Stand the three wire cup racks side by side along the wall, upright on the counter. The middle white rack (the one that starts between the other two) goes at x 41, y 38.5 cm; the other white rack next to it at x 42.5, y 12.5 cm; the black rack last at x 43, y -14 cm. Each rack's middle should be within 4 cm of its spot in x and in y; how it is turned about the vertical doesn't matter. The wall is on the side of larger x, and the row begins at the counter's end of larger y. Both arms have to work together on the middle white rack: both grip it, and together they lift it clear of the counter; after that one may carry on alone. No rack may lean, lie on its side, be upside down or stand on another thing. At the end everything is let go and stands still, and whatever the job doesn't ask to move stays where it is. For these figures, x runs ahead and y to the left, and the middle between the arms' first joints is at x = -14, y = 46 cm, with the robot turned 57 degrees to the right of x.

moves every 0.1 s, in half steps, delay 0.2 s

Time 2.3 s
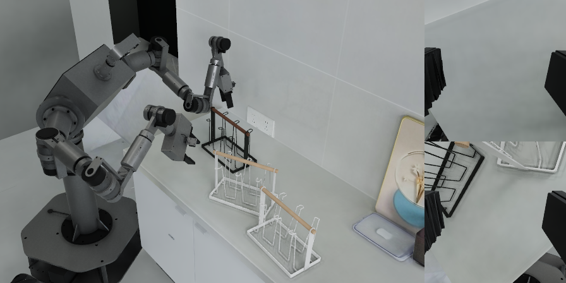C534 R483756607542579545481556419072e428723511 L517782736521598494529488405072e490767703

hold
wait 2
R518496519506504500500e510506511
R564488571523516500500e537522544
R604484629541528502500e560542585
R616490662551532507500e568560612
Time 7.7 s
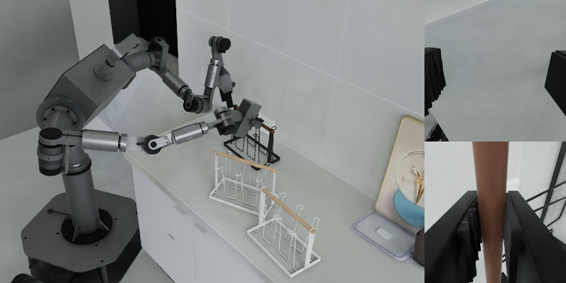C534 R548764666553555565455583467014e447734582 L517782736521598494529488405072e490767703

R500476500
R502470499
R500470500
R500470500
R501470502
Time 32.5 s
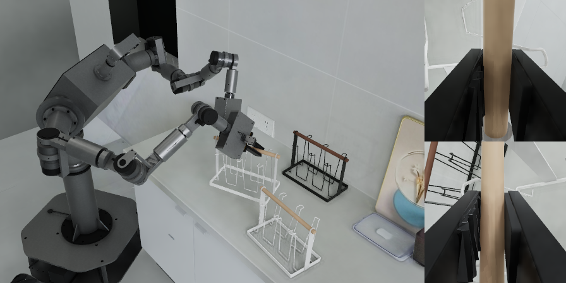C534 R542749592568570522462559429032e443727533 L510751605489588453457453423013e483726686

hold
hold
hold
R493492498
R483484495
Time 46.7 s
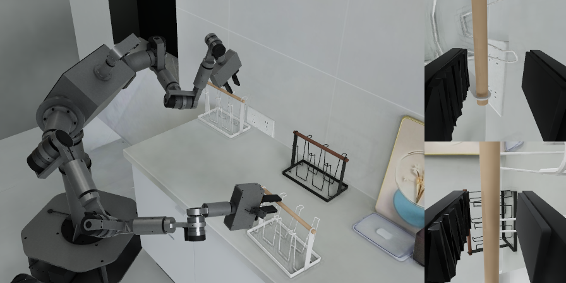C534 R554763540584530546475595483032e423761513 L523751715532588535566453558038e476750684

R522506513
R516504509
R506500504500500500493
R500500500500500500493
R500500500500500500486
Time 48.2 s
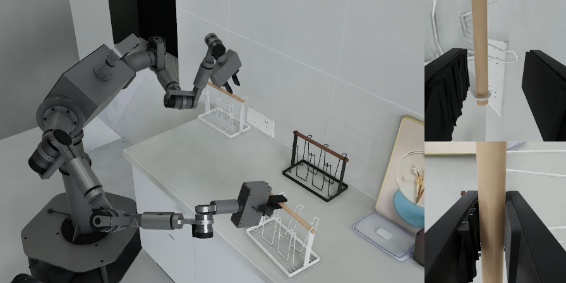C534 R558762543583531546474595483014e427759517 L523751715532588535566453558038e476750684

R500470500
R500470500
R502470499
R502482499
R500494500
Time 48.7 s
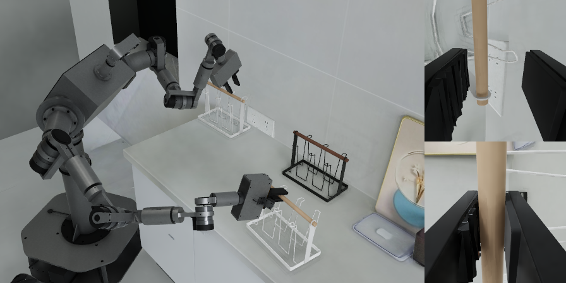C534 R558754543583531546474595483014e428756516 L523751715532588535566453558038e476750684

hold
hold
hold
hold
R500502517501498502490e503502503
R500510564499494504490e511508517
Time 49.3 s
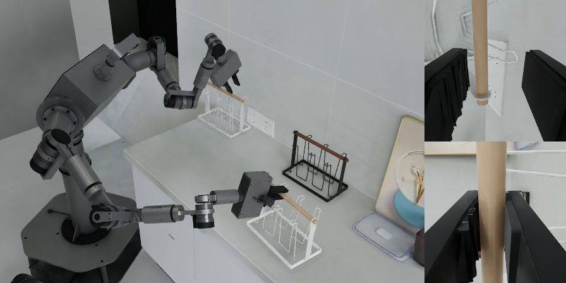C534 R558753543583531546474595483014e429756517 L523751715532588535566453558038e476750684

R495516621498490505490e516518533
R486518669496484506490e521524548
R474514699496482506490e526526561
R462502713498484501490e525528570
R449486714499484496490e522528573
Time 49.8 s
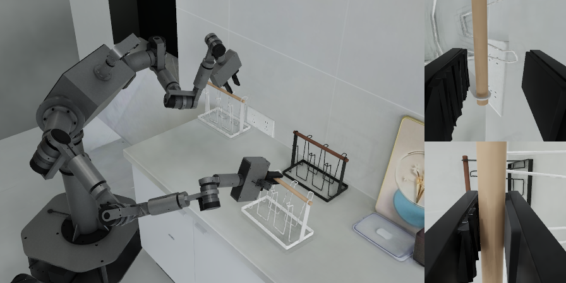C534 R555757578577537553471593478014e433759526 L523751715532588535566453558038e476750684

R439472703501484496490e521522575
R435462679504488492490e517518570
R438458646505492490490e510516558
R447462608506492492490e506512547
R468476560504494494490e504506528
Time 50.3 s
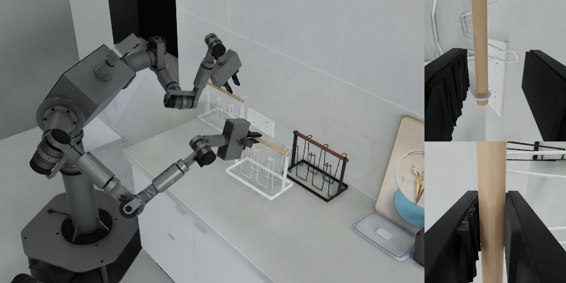C534 R539750628572532562478595477014e438765543 L523751715532588535566453558038e476750684

R488490521e501502510
R498498505
hold
hold
hold
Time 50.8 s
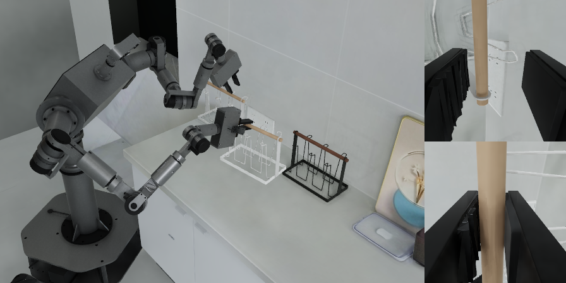C534 R535747636571529564481596478014e439766549 L523751715532588535566453558038e476750684

R498506507499502503490e501498504
R497518527498504505490e504498516
R494530549498508505490e504500530
R489534565498510505490e506498540
R484530574497510503490e506496547
R482520574498512501490e507494549
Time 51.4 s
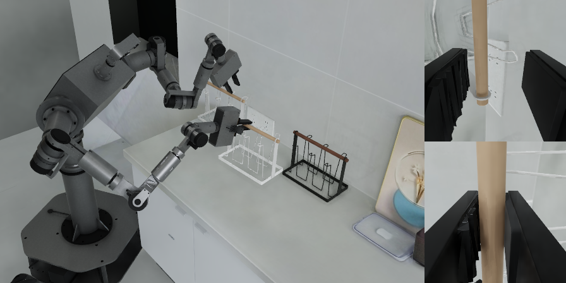C534 R534753645574533559475594478014e439766554 L523751715532588535566453558038e476750684

R480510569501510497490e505494545
R481502554501506496490e501496533
R490500531499504496490e501498521
R496498512e501498508
hold
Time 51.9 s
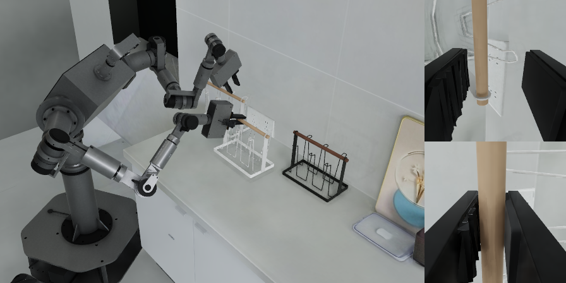C534 R530755660579532552475595480014e441765564 L523751715532588535566453558038e476750684

hold
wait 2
R509500507
R518500515
R521500518
R521502518
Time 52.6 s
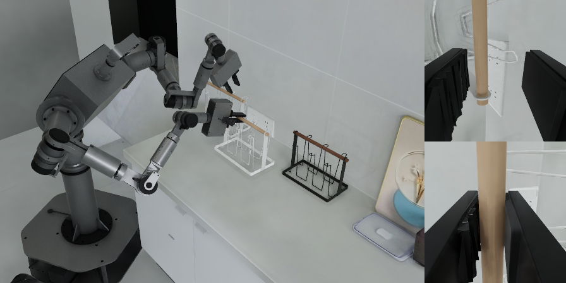C534 R531755662579532552475595480014e441764566 L523751715532588535566453558038e476750684

R519502519
R519500519
R515500512
R513500512
R518502515
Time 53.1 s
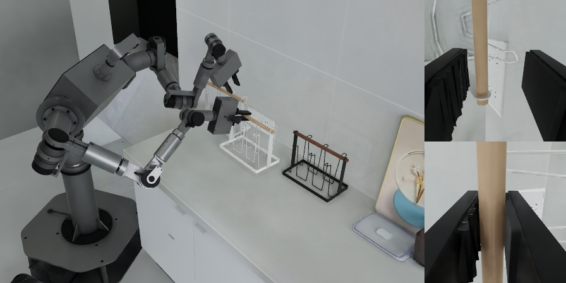C534 R537756666579532552475595480014e442761572 L523751715532588535566453558038e476750684

R521502518
R521502518
R519500519
R519500519
R513500512
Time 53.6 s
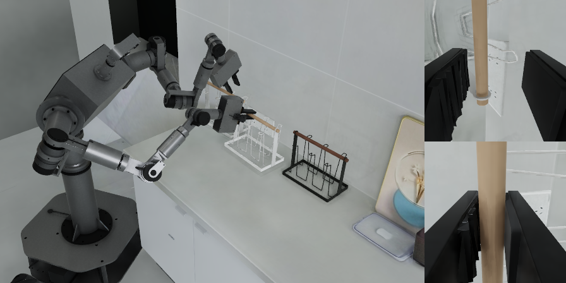C534 R543757671579532552475595480014e443758577 L523751715532588535566453558038e476750684

R513500512
R519502517
R521502518
R519500519
R519500517
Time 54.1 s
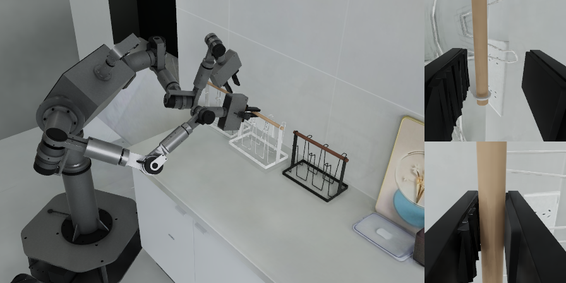C534 R547757675579532552476595480014e443754583 L523751715532588535566453558038e476750684

R519500519
R515500512
R510508511
R515516512
R515516514
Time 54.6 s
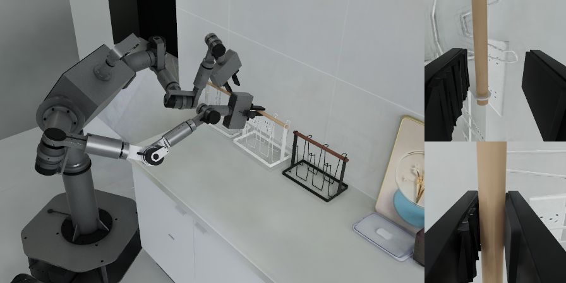C534 R552758679579531552476595480014e443749589 L523751715532588535566453558038e476750684

R515518514
R514516514
R508510510
R501514504
R498524501
